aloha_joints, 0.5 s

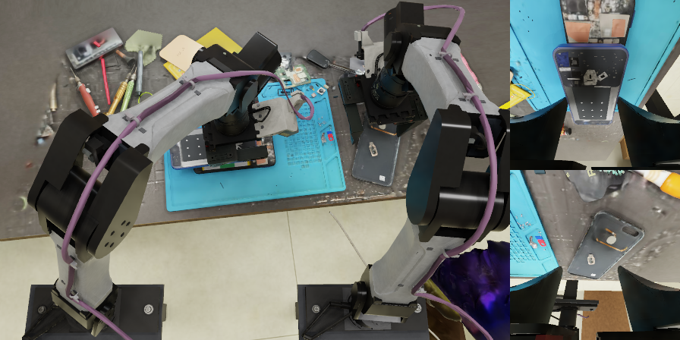R joints -5 111 77 -56 0 -15, 317 -264 46, 1 0 -100, 18 -98 0, 86. L joints -37 113 83 -58 4 45, 290 34 50, -1 -7 -100, -99 -15 2, 74. Camera -1 0 852, 29 -4 -96, 0 -100 5
[-0.638, 1.976, 1.446, -1.004, 0.062, 0.778, 0.85, -0.085, 1.931, 1.350, -0.979, -0.001, -0.257, 0.99]

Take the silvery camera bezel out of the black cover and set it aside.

[-0.645, 1.989, 1.464, -1.010, 0.065, 0.785, 0.79, -0.090, 1.939, 1.334, -0.982, -0.002, -0.275, 1.00]
